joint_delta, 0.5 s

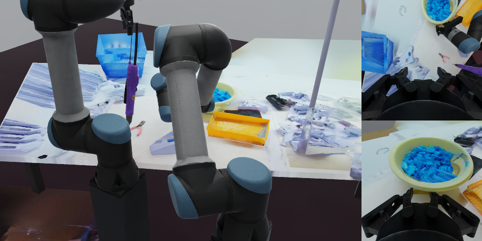R joints -139 -45 100 -177 -124 43, 547 230 22, 69 -15 -71, -21 -98 1, 47. L joints -164 -88 85 -88 -90 56, 456 498 369, 1 1 -100, -65 -76 -1, 85. Camera -682 -410 794, 74 42 -52, 49 -87 0

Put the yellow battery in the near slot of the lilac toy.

R507436527583533517460
